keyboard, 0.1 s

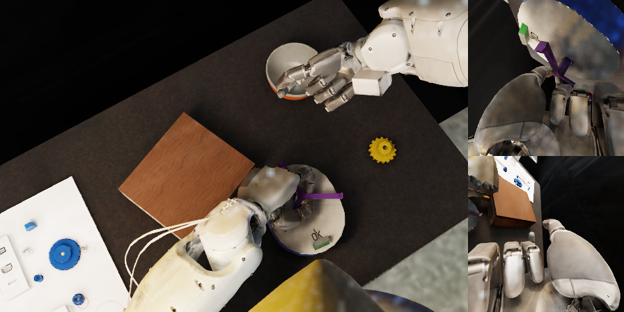R 84 753 356, -90 18 -41, -16 -98 -7, 32, tips -45 -73 196, -41 -114 199, -22 -78 99, -2 -81 93, 16 -87 81. L 144 859 189, 64 77 0, -1 0 100, 7, tips -39 87 186, -38 106 191, -20 79 100, 0 81 94, 18 85 83. Camera 955, 0 95 30, 100 0 0

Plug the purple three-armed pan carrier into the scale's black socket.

R> z2 L> x7
